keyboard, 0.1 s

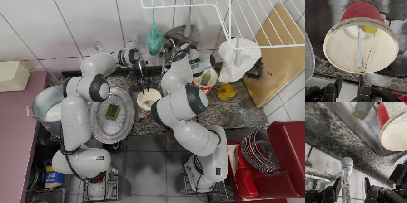R 103 1013 811, -60 70 38, -56 -3 -83, 47. L -61 1108 692, 23 80 -56, 91 3 42, 35. Camera 1358, -1 87 48, 100 1 0

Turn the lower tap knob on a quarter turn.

R> x26 L> x1
